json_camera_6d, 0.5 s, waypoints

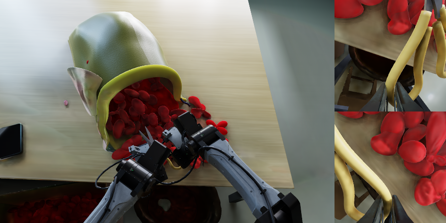R 43 170 778, -30 42 86, 66 -55 50, 11. L -46 218 727, 11 26 96, 92 -40 1, 11. Camera 916, 1 -48 -88
{"right": {"position": [0.043, 0.170, 0.778], "rotation": [-0.685, -0.720, 0.113, 0.664, -0.552, 0.503], "gripper": 0.011}, "left": {"position": [-0.046, 0.218, 0.727], "rotation": [-0.383, -0.878, 0.286, 0.917, -0.398, 0.007], "gripper": 0.011}}

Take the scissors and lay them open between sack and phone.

{"right": {"position": [0.046, 0.154, 0.787], "rotation": [-0.804, -0.594, 0.012, 0.509, -0.678, 0.530], "gripper": 0.000}, "left": {"position": [-0.061, 0.212, 0.719], "rotation": [-0.200, -0.912, 0.357, 0.970, -0.237, -0.060], "gripper": 0.000}}
